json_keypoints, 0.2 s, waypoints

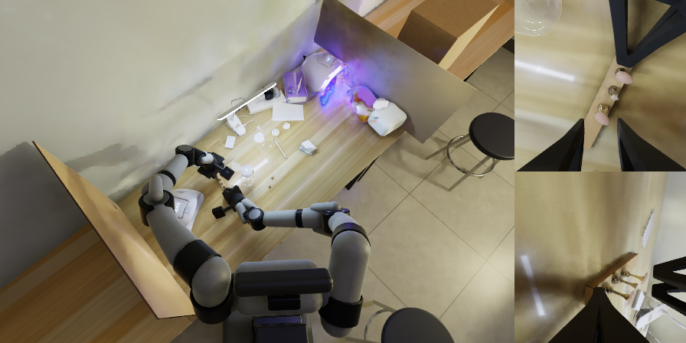R 419 162 15, 68 50 -54, 43 32 84, 0. L 472 195 52, -9 -21 -97, -81 59 -5, 27. Camera -39 50 1174, 42 -2 -91, -4 -100 0
{"right": {"points": [337.6, 102.1, 79.2, 414.9, 159.1, 6.5, 423.5, 165.5, 23.4]}, "left": {"points": [483.5, 220.1, 168.4, 453.3, 208.8, 50.4, 491.1, 181.1, 52.7]}}

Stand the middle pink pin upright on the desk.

{"right": {"points": [336.9, 100.3, 75.8, 412.9, 156.0, 0.9, 421.8, 162.7, 17.5]}, "left": {"points": [481.1, 222.6, 148.5, 450.5, 211.1, 30.6, 489.3, 182.9, 33.1]}}
